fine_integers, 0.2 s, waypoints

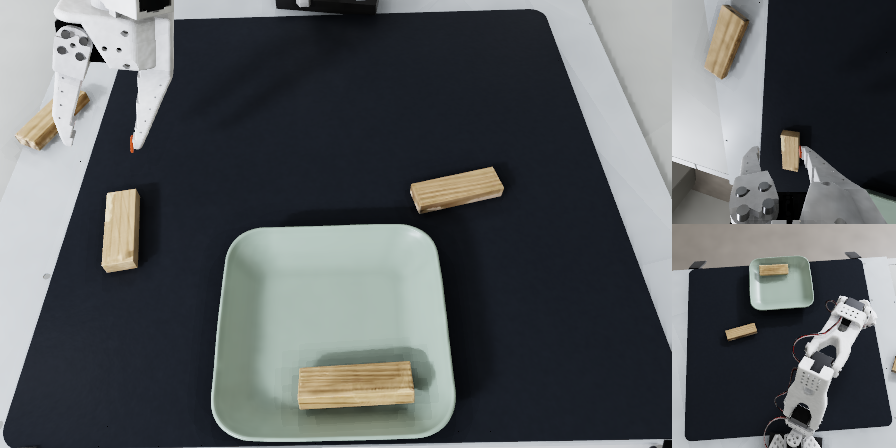R 259 -112 53, 35 -14 -93, -29 92 -25, 37. Camera 495 96 327, -55 -12 -83, -17 99 -3
25909,-11166,5282,-4817,27614,-2910,3652

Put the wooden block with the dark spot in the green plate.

24605,-13774,5628,-2956,28168,-2743,3710
